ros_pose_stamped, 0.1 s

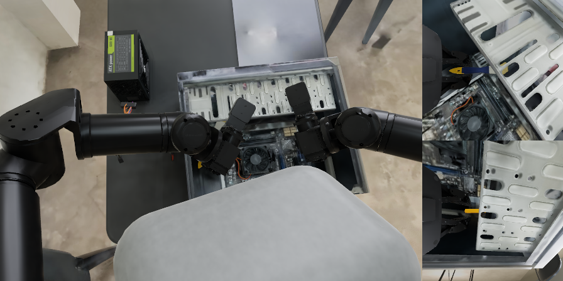R 342 -292 55, 24 -38 -89, 16 -89 42, 31. L 333 11 37, 26 9 -96, -53 -82 -22, 21. Camera 148 19 887, 24 -2 -97, -7 -100 0
right_pose: {position: {x: 0.3420, y: -0.2924, z: 0.0554}, orientation: {x: 0.968, y: 0.103, z: 0.100, w: 0.208}}
right_gripper: {position: 0.0310}
left_pose: {position: {x: 0.3331, y: 0.0114, z: 0.0373}, orientation: {x: -0.948, y: 0.288, z: -0.111, w: 0.083}}
left_gripper: {position: 0.0208}

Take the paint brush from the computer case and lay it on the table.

right_pose: {position: {x: 0.3420, y: -0.2924, z: 0.0555}, orientation: {x: 0.968, y: 0.103, z: 0.100, w: 0.208}}
right_gripper: {position: 0.0314}
left_pose: {position: {x: 0.3221, y: 0.0090, z: 0.0386}, orientation: {x: -0.955, y: 0.264, z: -0.109, w: 0.086}}
left_gripper: {position: 0.0000}
